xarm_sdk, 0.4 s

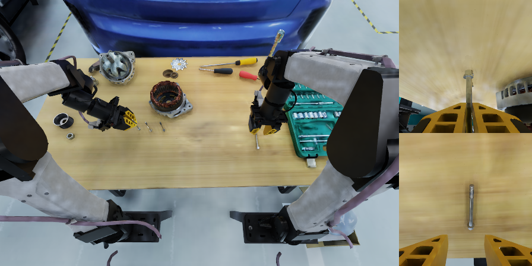R 294 -202 57, -28 3 -96, -6 -100 -1, 30. L 318 243 64, -3 -61 -79, 100 -1 -3, 4. Camera 59 5 557, 41 0 -91, 1 -100 0
right.set_servo_cartesian([294.4, -202.1, 57.3, -179.1, 16.2, -3.1])
right.set_gripper_position(274)
left.set_servo_cartesian([317.8, 242.7, 64.4, -178.2, 37.4, 90.6])
left.set_gripper_position(36)

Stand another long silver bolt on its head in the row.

right.set_servo_cartesian([286.7, -205.6, 39.3, -180.2, 17.5, -2.5])
right.set_gripper_position(285)
left.set_servo_cartesian([320.4, 244.7, 65.3, -179.1, 38.3, 90.6])
left.set_gripper_position(0)
